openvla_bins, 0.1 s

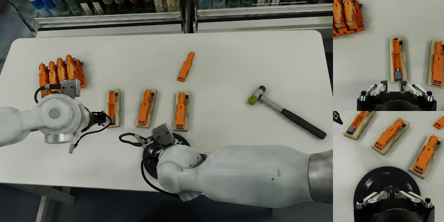R -1 115 885, -11 -1 99, 89 -45 9, 5. L -203 33 917, 11 8 99, 99 -10 -10, 26. Camera 872, -13 -43 -90

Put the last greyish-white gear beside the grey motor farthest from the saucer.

109 116 129 127 128 129 0 108 123 125 133 131 134 73
